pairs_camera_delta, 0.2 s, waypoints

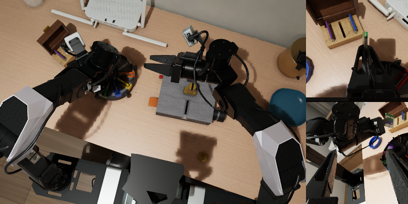R -3 -105 712, -97 -19 14, 21 -44 88, 64. L -219 -156 848, -39 -56 73, 87 -48 9, 4. Camera 929, 0 -22 -98

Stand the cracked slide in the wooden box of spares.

R: rotation rx=+0.1 ry=+0.0 rz=+0.0 grip=+1 | L: position x=-33 y=-13 z=+13 rotation rx=-3.4 ry=-0.3 rz=-9.6 grip=-4
